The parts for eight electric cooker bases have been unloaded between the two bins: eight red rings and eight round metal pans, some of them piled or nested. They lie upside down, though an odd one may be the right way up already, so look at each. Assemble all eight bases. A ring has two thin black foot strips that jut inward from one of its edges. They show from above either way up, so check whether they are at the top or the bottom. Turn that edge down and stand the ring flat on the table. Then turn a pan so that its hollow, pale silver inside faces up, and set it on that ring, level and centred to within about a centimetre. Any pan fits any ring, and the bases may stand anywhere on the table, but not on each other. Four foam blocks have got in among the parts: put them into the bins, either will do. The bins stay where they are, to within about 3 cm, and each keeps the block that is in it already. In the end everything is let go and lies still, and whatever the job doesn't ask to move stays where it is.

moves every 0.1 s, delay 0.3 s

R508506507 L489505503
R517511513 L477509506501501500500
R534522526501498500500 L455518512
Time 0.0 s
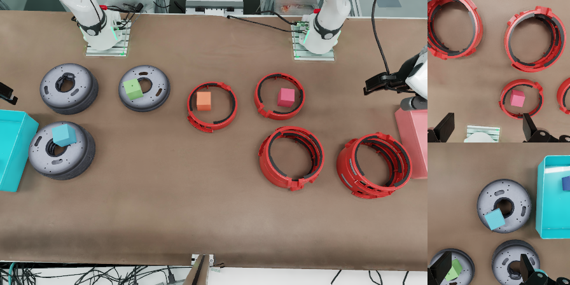C571 R349663340501600504401500516087e360595458 L611657343497598520400498494088e622597447

R548529538501496501500 L437526516502501500500
R559535551502493502500 L422532521
R563538559503490502500 L416535524502501500500
R562540563504488503500 L415537526
R559542563504488503500 L417537526501501500500
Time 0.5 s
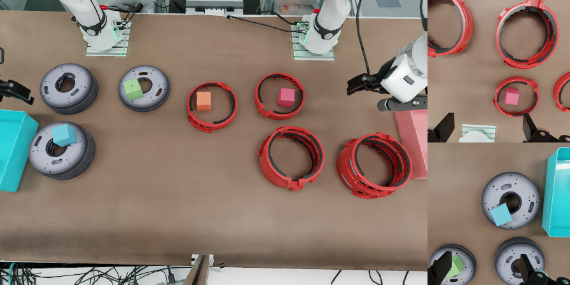C571 R358670344501600508401500512087e361595460 L598662346498598522400498496088e620597447

R557544561504488503500 L418538524501501500500
R555545560504488502500 L418538523502501500500
R554547558505488502500 L418539522
R554547558505489501500 L418540522502500501500
R553550556506488500500 L418541522
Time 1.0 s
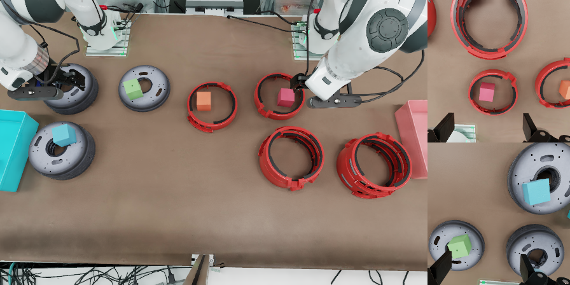C571 R383688364496599516400497493087e364593470 L566676356499597524400500499088e614598447

R552552555506488499500 L418542522502500501500
R545554550506489498500 L417542522
R538557545507490498500 L417542521503500501500
R525551533505493498500 L416542519
R515545523504496498500 L417543517502500500500
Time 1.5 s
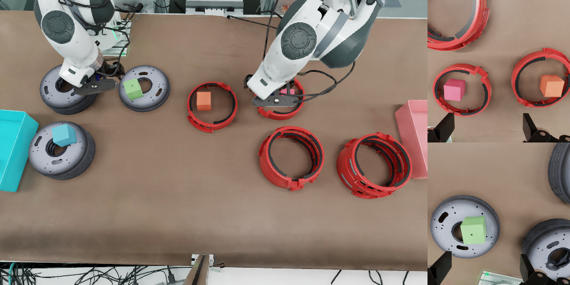C571 R401706383490597523403496476087e367593472 L539690365500597526400500501088e608601441

R509528512502499498500 L418546516
R506514506 L420549516501500499500
R506504502 L428552515
R506499501 L435554514
R506498501 L454548509
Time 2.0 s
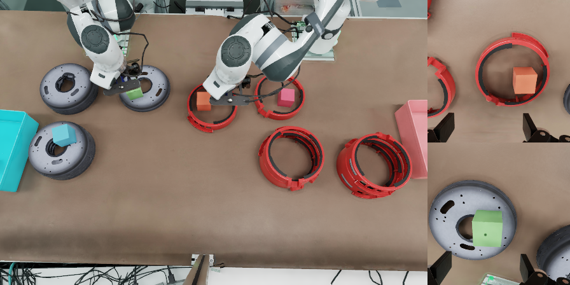C571 R409725396487595528406497466087e369594467 L506709378499595530400499502088e594611431

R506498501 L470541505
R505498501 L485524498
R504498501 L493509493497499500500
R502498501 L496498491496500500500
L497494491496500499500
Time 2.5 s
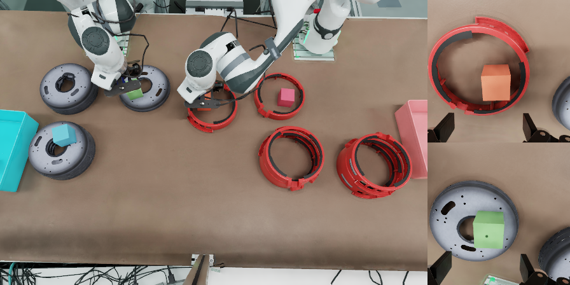C571 R410725396488595528406498466087e369594466 L488729386500595533400499503088e582623424

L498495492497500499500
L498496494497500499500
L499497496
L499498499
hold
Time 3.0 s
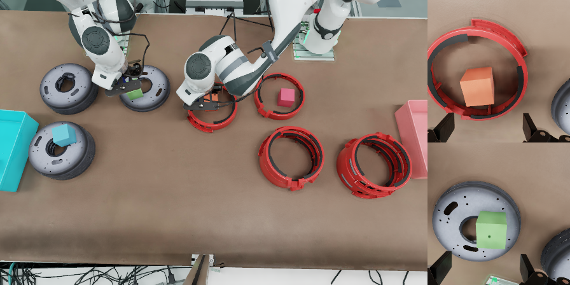C571 R411725396489595528406499467087e369594466 L487731385499595531400498503088e581624423

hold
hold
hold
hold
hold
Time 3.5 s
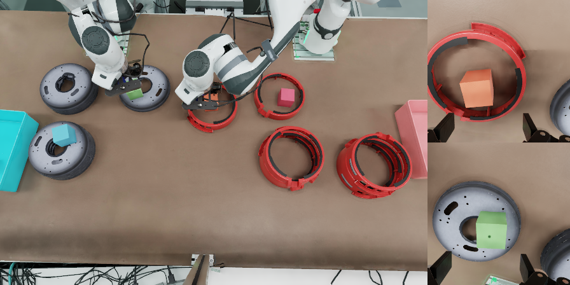C571 R411725396489595528406499466087e369594466 L486730384500596530400499503088e581624424

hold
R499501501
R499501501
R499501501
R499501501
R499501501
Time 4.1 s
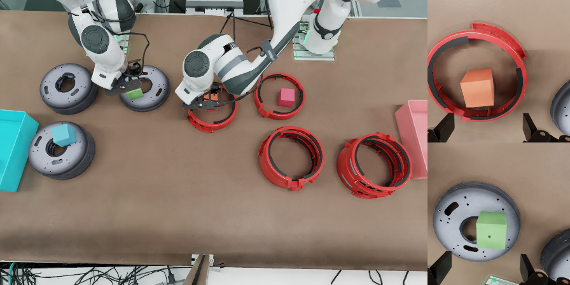C571 R411725396489595528406499466087e369594467 L486730384500595530400499503088e581624424

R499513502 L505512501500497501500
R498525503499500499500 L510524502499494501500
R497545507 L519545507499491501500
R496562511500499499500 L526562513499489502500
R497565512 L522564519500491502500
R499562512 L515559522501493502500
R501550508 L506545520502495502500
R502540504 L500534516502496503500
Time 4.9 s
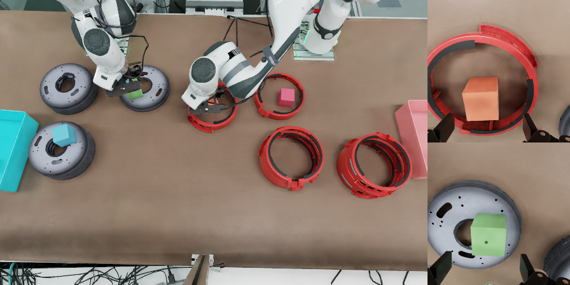C571 R409732398490596526406499466087e370594466 L490739384499596528400500497088e581624423

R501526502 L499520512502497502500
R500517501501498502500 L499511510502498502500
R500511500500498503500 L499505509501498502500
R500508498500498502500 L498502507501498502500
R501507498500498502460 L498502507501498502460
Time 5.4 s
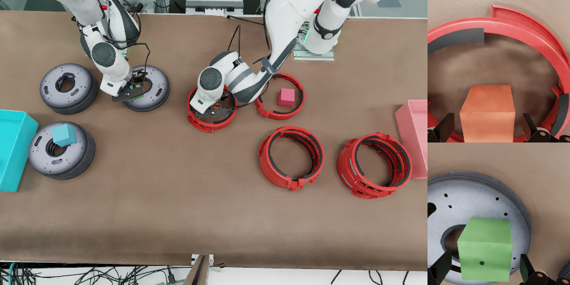C571 R408749403491595528406501467087e372596455 L494757389499596529400501493088e580627421

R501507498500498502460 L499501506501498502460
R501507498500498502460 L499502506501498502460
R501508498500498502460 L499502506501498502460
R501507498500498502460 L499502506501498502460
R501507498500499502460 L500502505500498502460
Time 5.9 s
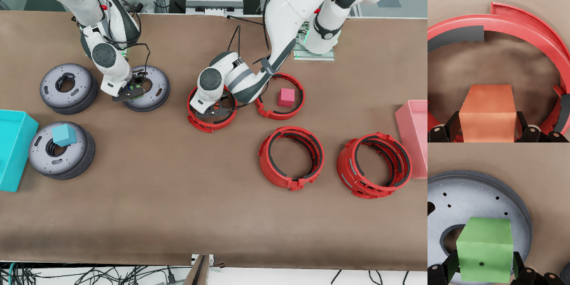C571 R408749403491595529406501467071e372597455 L494757389499596529400501493073e580628421

R501495498500500502460 L501489504500499501460
R501482498 L502475504500500501460
R490462494500503501490 L518459500
R478443490499505501490 L533445496
R454433482498508500490 L561440492
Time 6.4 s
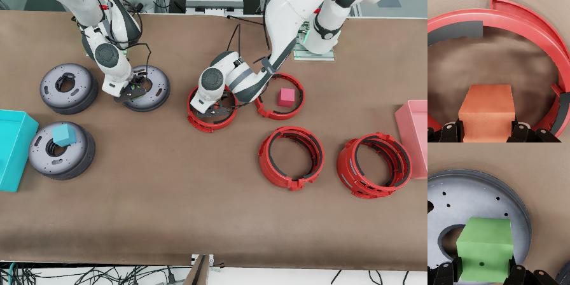C571 R408749403489595528407500464055e372597455 L494757390497595530400499491055e581626422

R434429477497511499490 L582441489500503499490
R419435474497511498490 L597450488501503499490
R412444475498510498490 L602457490501503499490
R411454475499509498490 L602464492501503499490
R413461475499509499490 L600468493500504499490
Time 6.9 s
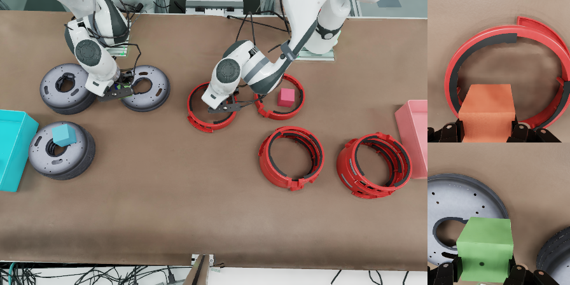C571 R397735397490595530404498472055e368594462 L507742387495596529401498490055e591615428

R415466474500508498490 L598470493500504499490
R416468473500507498490 L597471493500504500490
R416471472500507498490 L596472492500503500490
R415475470501507498490 L596473491500503500490
R415481468502507498490 L595474491500503500490
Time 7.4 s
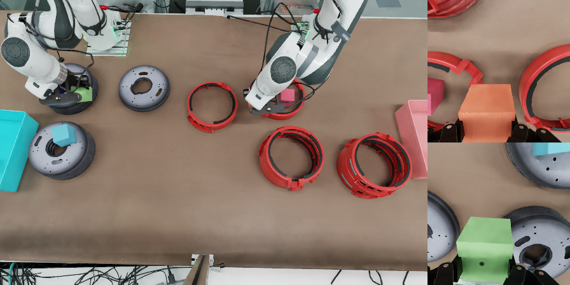C571 R363722385493595529401498486055e362593468 L544731380497596529400499491055e607602440

R414485467502507498490 L595475491500504500490
R413488465502507498490 L595477490500504499490
R413490465502507498490 L597478489500505498490
R412491465503507498490 L598479488500505497490
R412493464503507498490 L598480487501505497490
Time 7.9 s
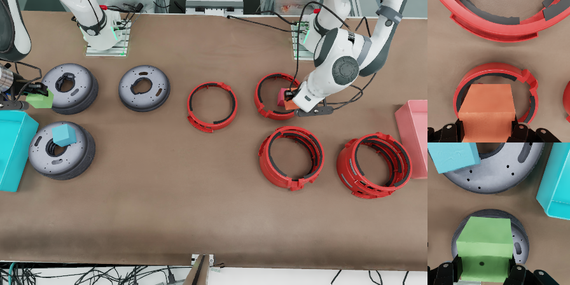C571 R330715374497596528400498497055e357595461 L579724375495596529400497491055e616596451

R413497463502506497490 L598481487501505497490
R414501462501505497490 L598481486501505498490
R422511464501503496490 L599481484501505498490
R430518465500502495490 L599480482502505497490
R453523472499501494490 L600482481502505497490
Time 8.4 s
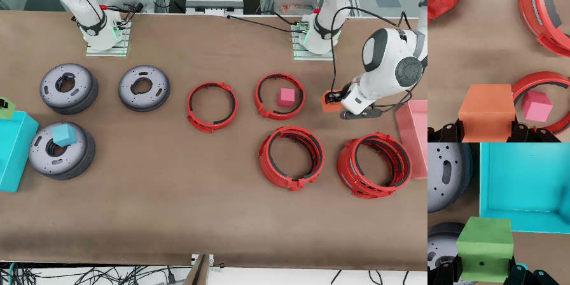C571 R296715363497595530400495507055e348602442 L615720370495596528400497492055e623595455

R473525478499500494490 L599485479503505497490
R491514486498500494490 L601490477504505497490
R501501489497499494490 L602493477505504497490
R504490491496500494490 L603495476505504497490
R505485493496500495490 L604496476505505497490
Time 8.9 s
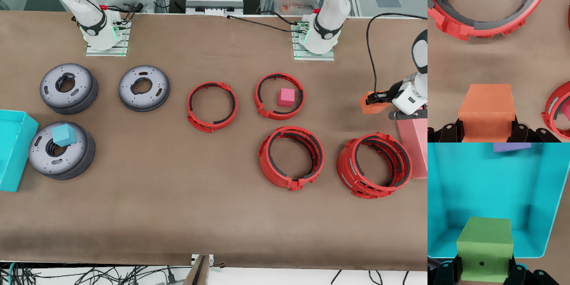C571 R272726355498594533401494510055e338615425 L651715366495597525400496494055e628596453

R505484494496500495490 L605497476505505497490
R506486496496500494490 L606498477506505497490
R505488499497500495490 L607501477506505498490
R503490501498500497490 L607505478506505498490
R502493503 L601512478506504498490
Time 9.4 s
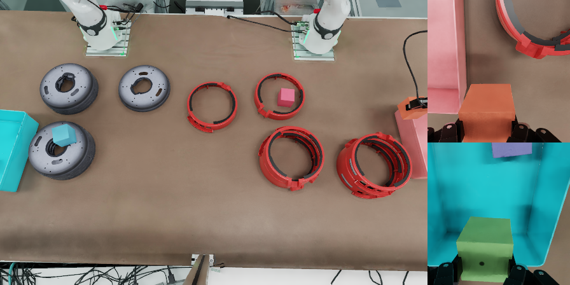C571 R272728353499595533401495509055e337618423 L686714359496597524400497495055e637601440

R503496503 L595518479506504499490
R503499502 L570525482506503499490
R503501502 L548529485505503500490
R502502502 L526521489504503501490
R502502502 L513509492503503501490
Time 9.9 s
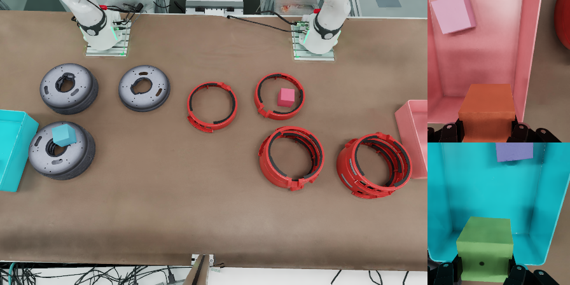C571 R272725352502595530400499509055e337617424 L721718354499597526400499497055e649612426

R502501501 L508499494502502501490
L507494496
L506494497
L505495499502502501490
L505497499
